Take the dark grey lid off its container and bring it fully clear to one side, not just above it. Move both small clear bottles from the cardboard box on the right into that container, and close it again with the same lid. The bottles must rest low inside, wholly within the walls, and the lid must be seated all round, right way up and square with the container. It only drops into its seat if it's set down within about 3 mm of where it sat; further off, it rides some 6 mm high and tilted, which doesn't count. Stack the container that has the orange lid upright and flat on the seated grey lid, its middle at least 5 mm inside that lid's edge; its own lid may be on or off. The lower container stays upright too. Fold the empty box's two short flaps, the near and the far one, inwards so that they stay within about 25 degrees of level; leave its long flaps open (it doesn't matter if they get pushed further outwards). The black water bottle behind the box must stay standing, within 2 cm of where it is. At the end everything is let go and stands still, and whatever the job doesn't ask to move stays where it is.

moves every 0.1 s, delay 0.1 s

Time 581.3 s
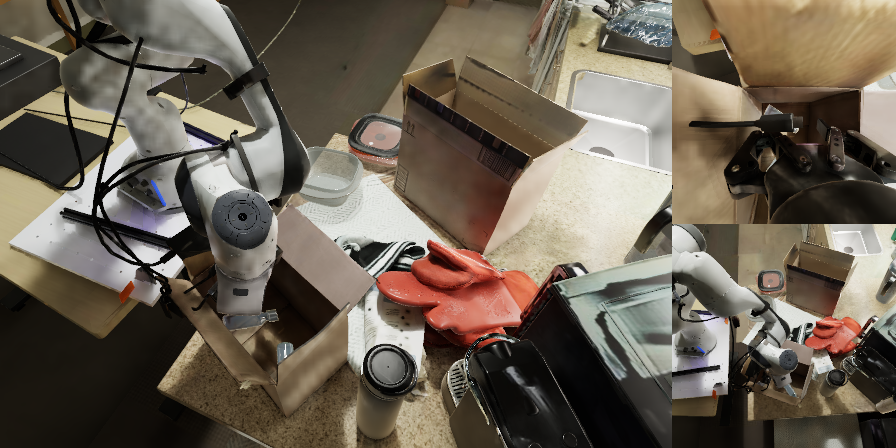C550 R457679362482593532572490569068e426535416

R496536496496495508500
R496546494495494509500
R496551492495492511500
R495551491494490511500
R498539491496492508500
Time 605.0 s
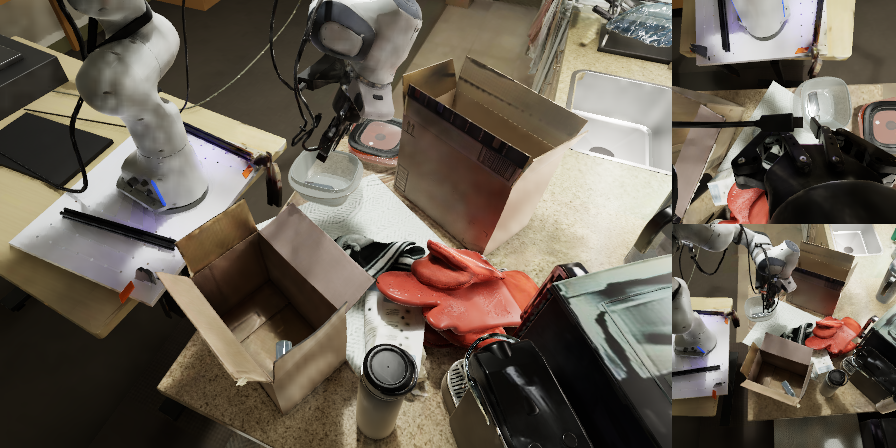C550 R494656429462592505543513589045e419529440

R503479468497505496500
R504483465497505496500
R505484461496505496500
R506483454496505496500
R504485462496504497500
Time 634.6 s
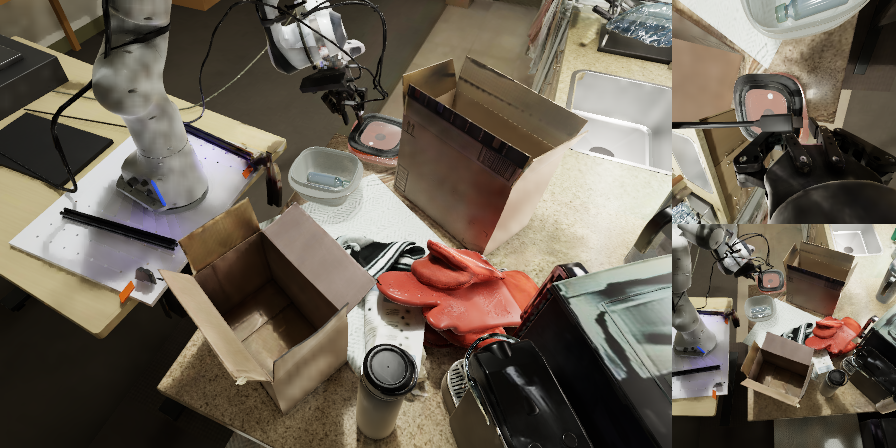C550 R514693504534593484415537538040e450544456

R506509504
R506508504
R507509503
R507508502
R506506503
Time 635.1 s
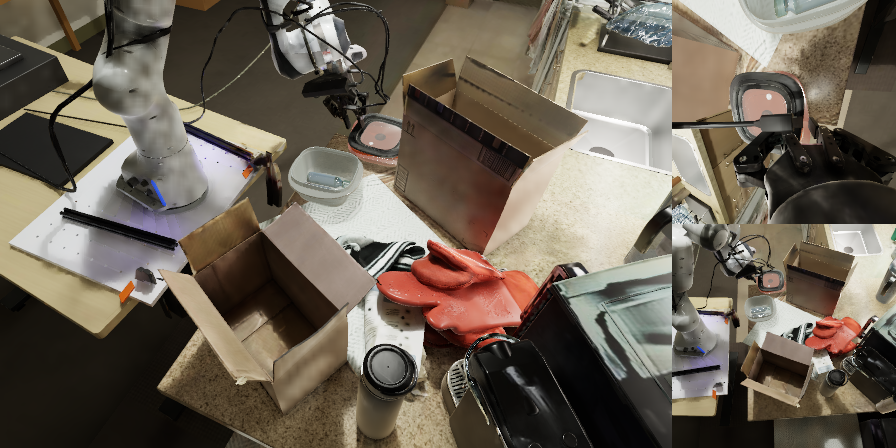C550 R515697504533593484415537538040e453546456

R504504503
R504501504
R503500504
R503500503
R503500503
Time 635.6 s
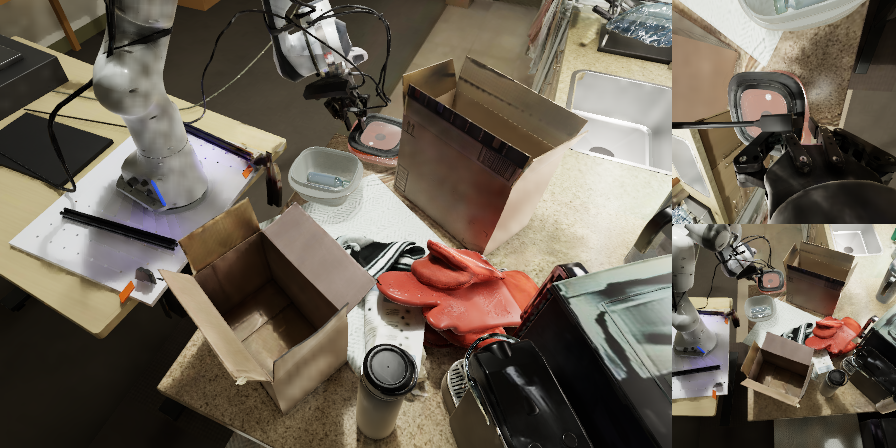C550 R516698504533593484415537538040e454547457

R503500502
R502500502
hold
hold
R500500500500500500460
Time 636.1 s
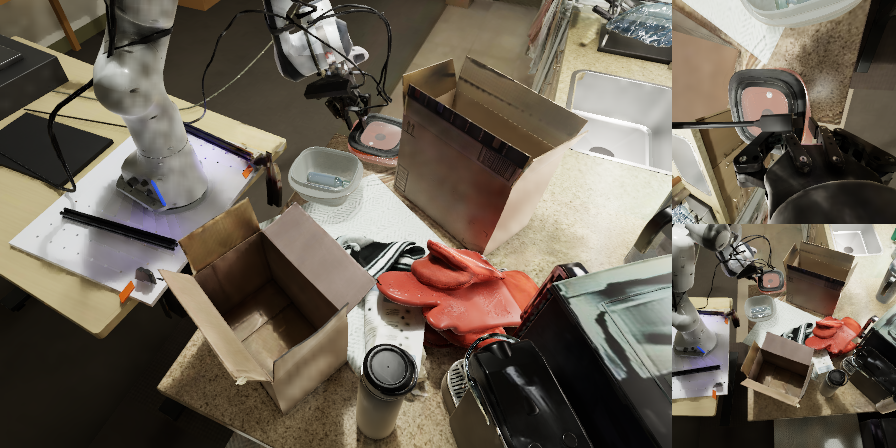C550 R517698505534593485415537538040e454547457

R500500499500500500460
R500500499500500500462
R499500500500500500471
R499500500500500500476
R499500500500500500476
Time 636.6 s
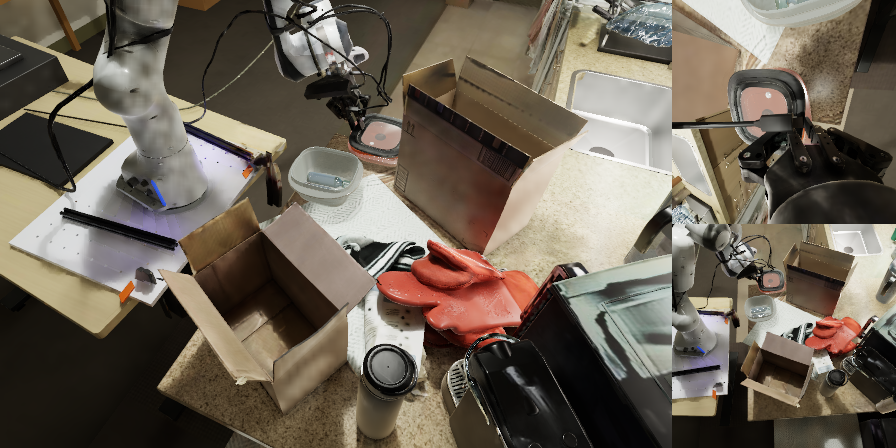C550 R517698505534593485416537538024e454547457

R499500500500500500476
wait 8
R499496499
R499491499
R498477499499501498490
R498463499499501496490
R494444497498503493490
R490430494496503490490
R485437488495510491490
R480448482494516493490
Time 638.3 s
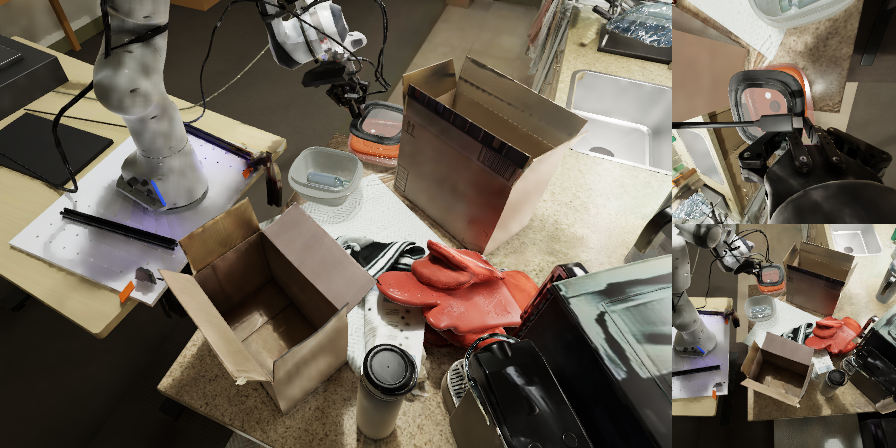C550 R517687508539591485419541542023e447542456

R476465478494523496490
R474477478495526498490
R474485478496528500490
R475488478497529500490
R477490477497529500490
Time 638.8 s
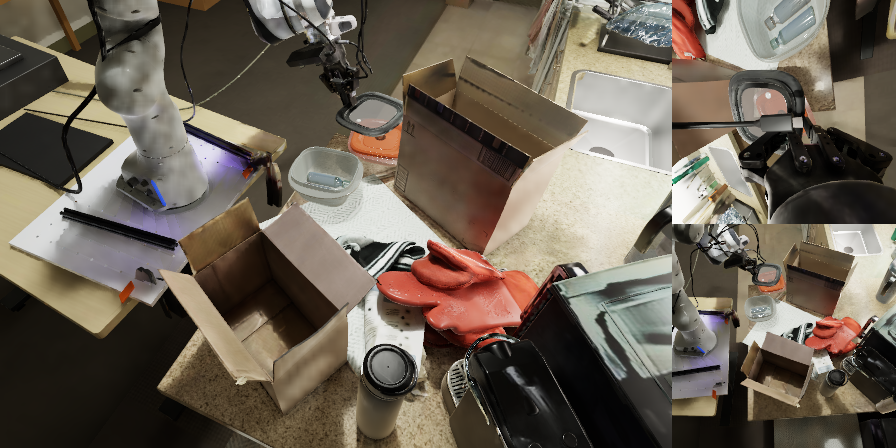C550 R510677504536589472435545561023e435535457

R478490476497529500490
R480490476497529500490
R482490476497529500490
R484490475497529500490
R486490476497528501490
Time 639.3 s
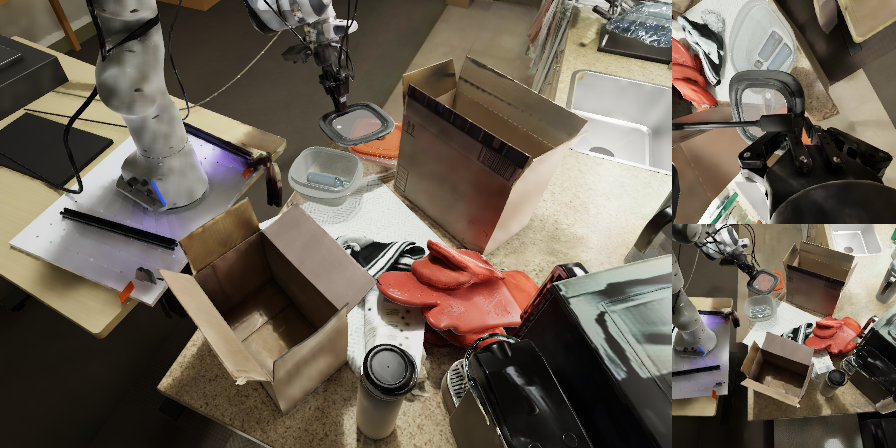C550 R504677497524589461460545580023e433535457

R488491475497528501490
R490492474497529501490
R491494470498529501490
R492496467498529502490
R493498467498528502490
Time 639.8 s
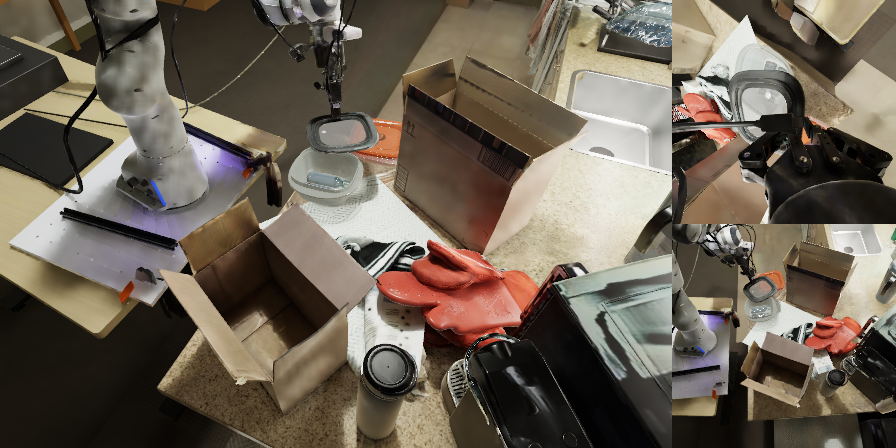C550 R501676489509589455490546588023e433535456

R494499470498525503490
R494499475498521503490
R494498484498515503490
R494499487499512503490
R494499489499511503490
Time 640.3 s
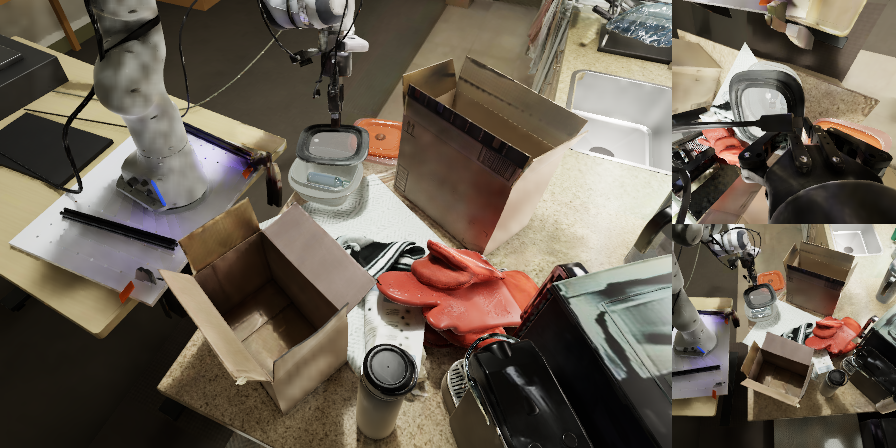C550 R500677479498589454514546588023e435535455

R494499488499511504490
R494499487498511504490
R494499487498511504490
R494499488499511504490
R494499491499509504490
